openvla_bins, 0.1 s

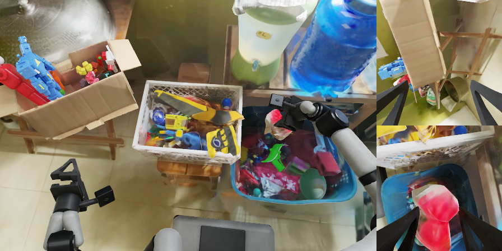R 326 -28 951, -35 16 92, 31 -91 28, 58. L -311 134 735, -15 -59 79, -1 80 60, 89. Camera 1388, -6 -41 -91

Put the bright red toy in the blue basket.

134 133 135 126 128 126 50 128 128 128 128 128 128 252
